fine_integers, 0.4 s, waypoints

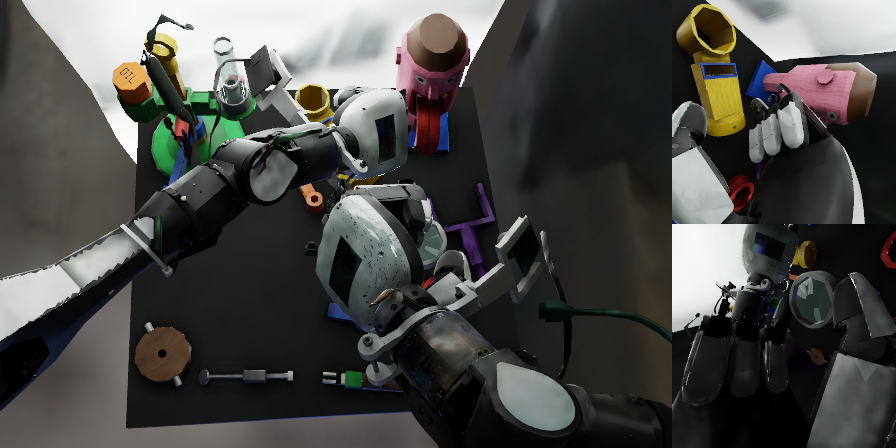R 369 -89 263, 23 -21 -95, -65 -76 1, 47, tips 41 102 63, 44 29 70, 24 70 -1, 38 69 -17, 50 68 -32. L 567 -28 96, 26 15 -95, 39 -92 -4, 57, tips 21 -108 78, 21 -24 80, 20 -72 15, 37 -71 4, 53 -69 -8. Camera 150 -3 854, 37 -2 -93, -3 -100 0
36867,-8884,26333,28096,-10264,4414,4750,4107,10229,6303,4359,2946,6950,2365,6951,-91,3797,6946,-1654,4978,6791,-3195,56726,-2848,9600,-29543,-5983,-4381,5725,2103,-10837,7839,2067,-2409,7997,2024,-7233,1519,3703,-7070,362,5317,-6860,-794

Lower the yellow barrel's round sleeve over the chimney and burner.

36949,-8901,26304,28176,-10189,4404,0,4106,10236,6303,4359,2941,6951,2368,6951,-87,3797,6946,-1654,4976,6790,-3197,56726,-2848,9200,-29560,-6004,-4362,6337,2109,-10782,7833,2090,-2565,7978,2024,-7233,1519,3703,-7070,361,5316,-6860,-795
